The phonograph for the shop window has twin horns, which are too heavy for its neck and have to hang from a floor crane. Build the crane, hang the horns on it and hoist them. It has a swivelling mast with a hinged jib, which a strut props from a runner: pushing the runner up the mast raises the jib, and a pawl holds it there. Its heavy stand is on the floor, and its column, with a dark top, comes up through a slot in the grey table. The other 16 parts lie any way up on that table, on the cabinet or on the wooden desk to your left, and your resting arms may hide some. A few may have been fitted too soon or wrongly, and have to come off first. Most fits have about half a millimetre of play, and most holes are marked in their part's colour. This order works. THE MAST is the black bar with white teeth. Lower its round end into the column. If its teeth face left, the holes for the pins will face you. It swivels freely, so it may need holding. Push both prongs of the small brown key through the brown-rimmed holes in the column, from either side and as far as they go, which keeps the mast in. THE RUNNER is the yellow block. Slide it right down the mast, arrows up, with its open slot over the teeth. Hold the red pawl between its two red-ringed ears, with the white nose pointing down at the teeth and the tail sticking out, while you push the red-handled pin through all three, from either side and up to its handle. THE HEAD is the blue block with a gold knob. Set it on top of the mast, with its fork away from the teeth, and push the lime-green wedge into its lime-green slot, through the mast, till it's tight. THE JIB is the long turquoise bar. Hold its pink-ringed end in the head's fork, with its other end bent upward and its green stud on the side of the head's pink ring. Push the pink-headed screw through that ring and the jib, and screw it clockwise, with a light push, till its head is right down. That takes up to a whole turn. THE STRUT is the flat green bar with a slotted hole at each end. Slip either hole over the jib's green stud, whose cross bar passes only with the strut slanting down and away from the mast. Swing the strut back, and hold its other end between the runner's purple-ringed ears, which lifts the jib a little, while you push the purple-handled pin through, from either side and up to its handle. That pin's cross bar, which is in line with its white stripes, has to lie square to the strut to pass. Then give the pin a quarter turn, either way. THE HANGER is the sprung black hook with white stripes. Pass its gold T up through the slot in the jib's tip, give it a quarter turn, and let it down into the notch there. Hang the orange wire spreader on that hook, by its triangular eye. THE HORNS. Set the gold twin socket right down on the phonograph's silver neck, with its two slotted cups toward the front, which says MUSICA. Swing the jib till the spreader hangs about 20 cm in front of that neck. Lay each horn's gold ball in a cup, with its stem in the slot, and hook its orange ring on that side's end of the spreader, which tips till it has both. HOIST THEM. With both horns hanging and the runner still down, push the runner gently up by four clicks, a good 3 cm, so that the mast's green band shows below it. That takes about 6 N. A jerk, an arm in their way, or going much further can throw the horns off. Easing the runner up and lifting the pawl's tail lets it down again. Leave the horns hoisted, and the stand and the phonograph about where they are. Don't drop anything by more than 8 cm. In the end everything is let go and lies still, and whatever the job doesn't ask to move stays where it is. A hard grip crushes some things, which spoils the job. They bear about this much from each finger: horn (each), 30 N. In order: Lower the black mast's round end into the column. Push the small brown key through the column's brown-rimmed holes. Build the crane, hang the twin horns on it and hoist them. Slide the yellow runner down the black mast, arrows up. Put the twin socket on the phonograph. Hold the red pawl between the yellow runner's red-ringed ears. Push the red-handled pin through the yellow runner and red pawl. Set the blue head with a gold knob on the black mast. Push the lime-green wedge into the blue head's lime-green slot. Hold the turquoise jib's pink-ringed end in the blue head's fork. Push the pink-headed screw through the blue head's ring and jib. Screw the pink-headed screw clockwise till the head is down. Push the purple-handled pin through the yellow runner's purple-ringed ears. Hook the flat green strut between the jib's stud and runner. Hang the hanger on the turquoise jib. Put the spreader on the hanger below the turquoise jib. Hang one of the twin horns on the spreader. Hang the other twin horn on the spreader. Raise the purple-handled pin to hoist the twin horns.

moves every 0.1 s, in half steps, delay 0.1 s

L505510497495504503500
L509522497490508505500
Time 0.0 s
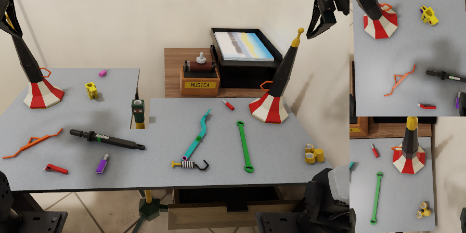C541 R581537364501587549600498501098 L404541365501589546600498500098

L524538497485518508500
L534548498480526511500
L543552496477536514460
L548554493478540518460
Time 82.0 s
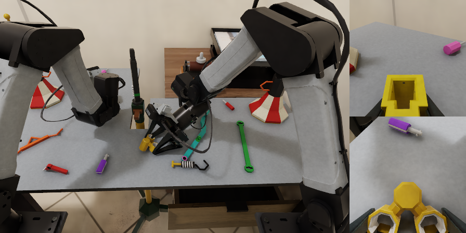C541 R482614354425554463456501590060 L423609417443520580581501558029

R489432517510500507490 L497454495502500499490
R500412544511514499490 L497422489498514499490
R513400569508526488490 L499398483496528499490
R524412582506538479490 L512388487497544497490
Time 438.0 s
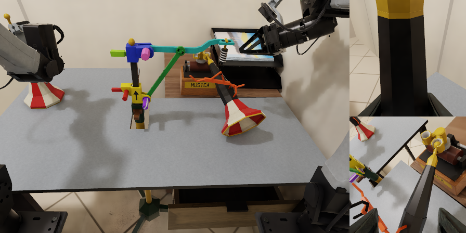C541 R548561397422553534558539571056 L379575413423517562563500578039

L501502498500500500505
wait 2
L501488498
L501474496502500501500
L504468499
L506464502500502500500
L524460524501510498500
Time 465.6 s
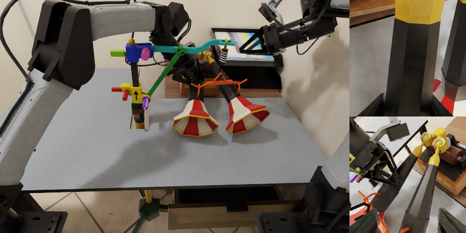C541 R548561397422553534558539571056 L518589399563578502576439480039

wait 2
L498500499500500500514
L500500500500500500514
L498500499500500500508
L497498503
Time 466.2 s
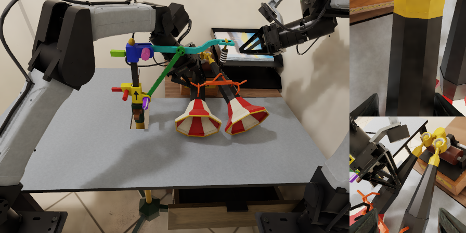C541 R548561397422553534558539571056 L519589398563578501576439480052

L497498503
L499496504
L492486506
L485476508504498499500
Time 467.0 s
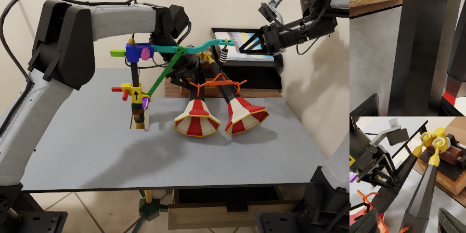C541 R548561397422553534558539571056 L516591396561579497578440482052

R497448530 L446380534519498491500
R499448531 L454358543527496485500
R498454522 L459346538532496483500
R497454518 L460346530532496483500
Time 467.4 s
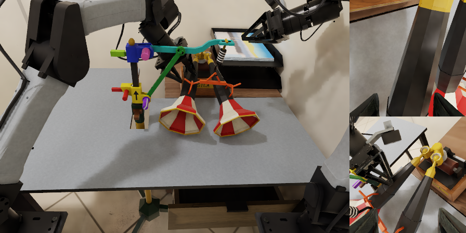C541 R549551401423553535559539571056 L509581400562579500578439482052

R496472513 L461350518530496484500
R497488512 L462352509529496486500
R496504507 L469376505525498487500
R496506507 L469378493522496488500
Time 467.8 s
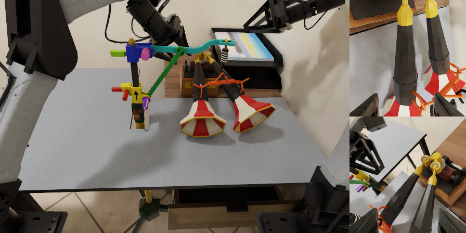C541 R549547402423552536559538572056 L505566401565576508575438478052

R494504507 L465380479519494491500
R494504505 L468398482517494492500
R494504505 L467402471515490492495
R497502503 L468414459512486493495
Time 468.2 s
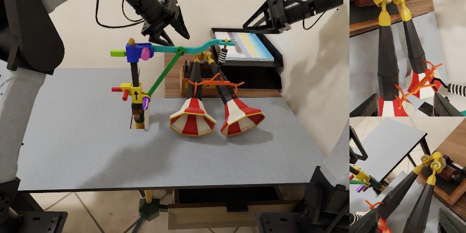C541 R548548402422553535558539571056 L502554397568573512573436475050

L468412453512484495494
L470412441514480496494
L477422431514478496494
L482436420511476497494
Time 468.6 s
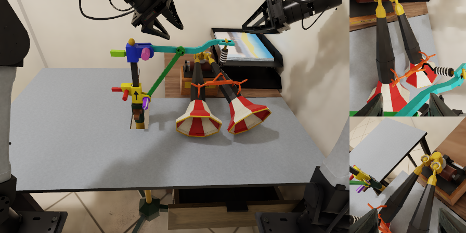C541 R548548402423553535559539571056 L499545388568571519573436476042

L480454419512474495494
L477470422514470496500
L473480421514468496500
L471494429517464492500
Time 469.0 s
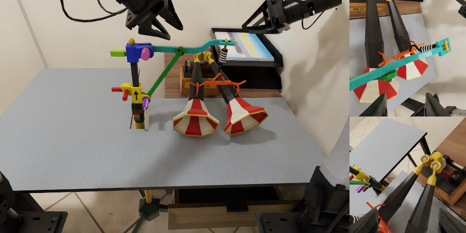C541 R548548403423553535559539571056 L498542372568568528573435478036

L467508436519462491500
L461520442517460491500
L459536456515456492500
L457546470515454490500
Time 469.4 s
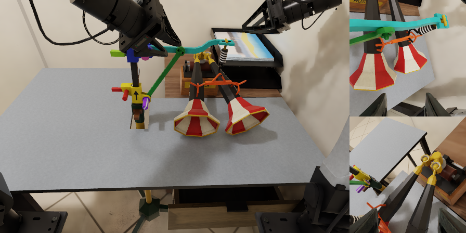C541 R548548403423553535559539571056 L496548358568559543571433480036

L454554480515452492500
L449558489515452492500
L447556495515452490500
L444556498515452490500
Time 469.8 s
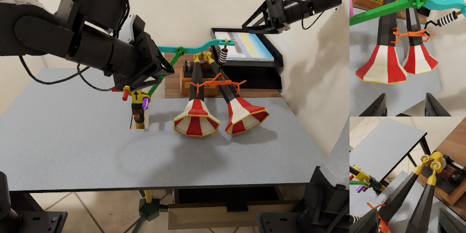C541 R548548403423553535559539571056 L492559352563554556572432486036

L455532505512460493500
L453532509512462493500
L452534509515462492500
L445552502514460494500
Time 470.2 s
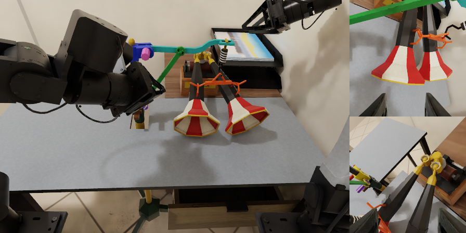C541 R548548403423553535559539571056 L487569350555550566572431493036

L450540506512464495500
L447536509515462490500
L443536510521458485500
L441540508519460487500
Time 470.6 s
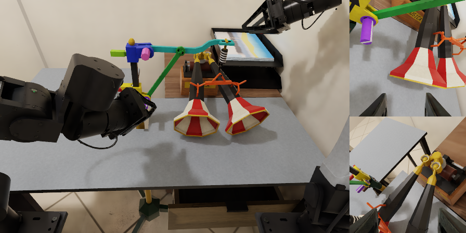C541 R548548403423553535559539571056 L481581348547543577569428497036

L435542516521456485500
L435544522525454480500
L444534519518462489500
L454524534516464488500
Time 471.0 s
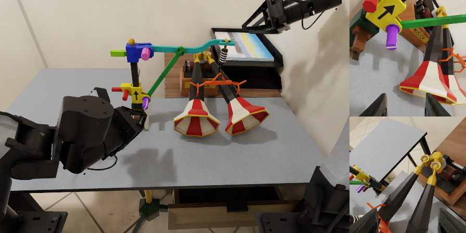C541 R548548403423553535559539571056 L475587350539529587561421499036

L475498549522466475500
L477506543515470484500
L476518539506478502500
L483504535504486501500
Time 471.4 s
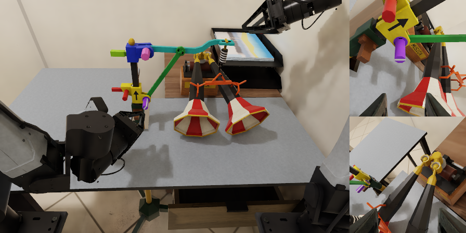C541 R548548403423553535559539571056 L475589355533520592554416499036

L494496536505492497500
L504492530505496497500
L506492529
L508486529505496497500
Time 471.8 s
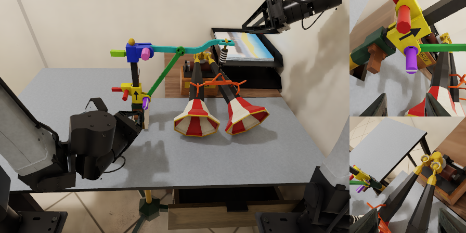C541 R548548403423553535559539571056 L474591358531520593554416500036

L508484529505494497500
L506484529505492497500
L505484526506492495500
L501482523506494495500
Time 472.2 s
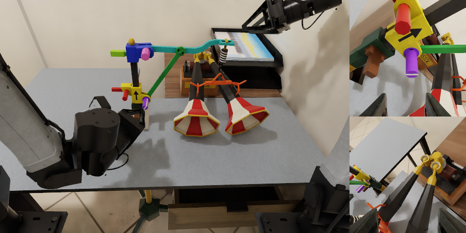C541 R548548403423553535559539571056 L475591361530520593554416500036

L499482518506494495500
L499482516506494495500
L500482515505494497500
L500484515503494497500
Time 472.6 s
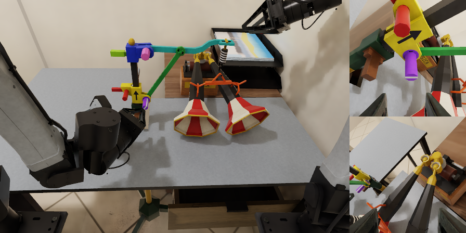C541 R548548403423553535559539571056 L475591361530519593554416500036

L498486512503496497500
L498490506
L499494504
L499494502
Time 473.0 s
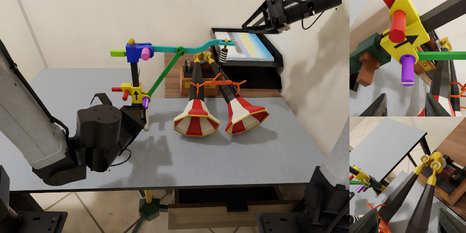C541 R548548403423553535559539571056 L476590362529518594553415500036

L499494502
L500496500
L500496500
L500496500
L500496500
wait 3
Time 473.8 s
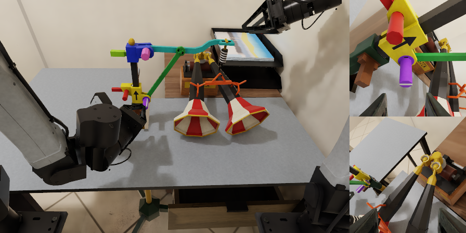C541 R548548403423553535559539571056 L476589363529518594553415500036

hold
L503500505
L503502511501498502500
L508508528500498508500
L511518534498498512500
L510526530498500514500
L510528524496504513500
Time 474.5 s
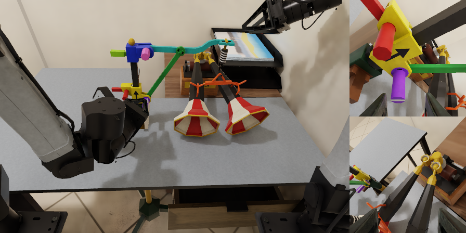C541 R548548403423553535559539571056 L476588369525517595554416500036

L511524520497504510500
L513518519496504505500
L511522512496504505500
L509520511496504505500
